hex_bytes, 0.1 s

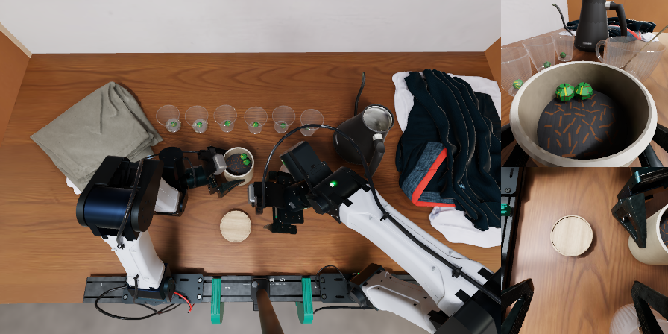R 45 663 129, -54 84 -4, -2 4 100, 95. L -39 733 259, 92 21 33, 34 -1 -94, 88. Camera 786, 0 94 33, 100 0 0

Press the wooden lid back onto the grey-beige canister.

7E17FD8B281C8177BD0008008008008008008002E4
